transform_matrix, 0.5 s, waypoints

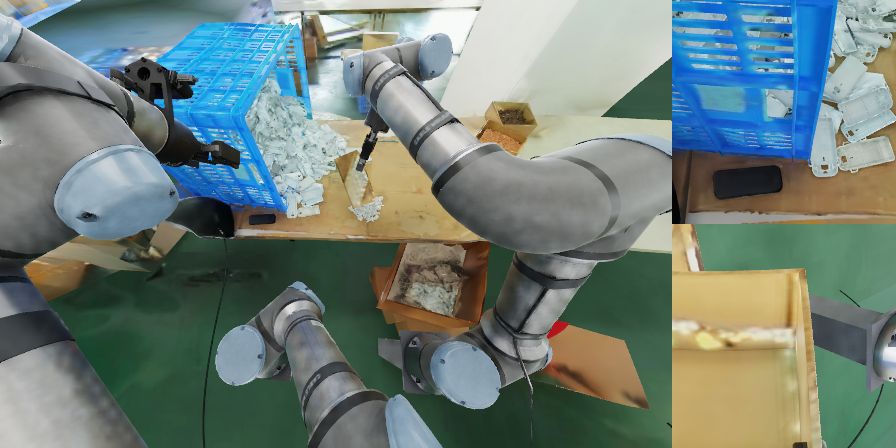R 521 -13 288, -61 33 -72, -74 8 66, 4. L 370 312 437, 50 3 -87, 3 -100 -2, 87. Camera 58 18 758, 48 6 -88, 7 -100 -3
right matrix: -0.276 -0.744 -0.609 0.521 -0.941 0.082 0.327 -0.013 -0.194 0.663 -0.723 0.288; gripper: 0.004
left matrix: 0.868 0.027 0.496 0.370 0.016 -0.999 0.027 0.312 0.496 -0.016 -0.868 0.437; gripper: 0.087

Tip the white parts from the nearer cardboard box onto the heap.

right matrix: -0.461 -0.706 -0.538 0.518 -0.785 0.042 0.618 0.000 -0.414 0.707 -0.573 0.287; gripper: 0.000
left matrix: 0.868 0.027 0.496 0.370 0.016 -0.999 0.027 0.312 0.496 -0.016 -0.868 0.438
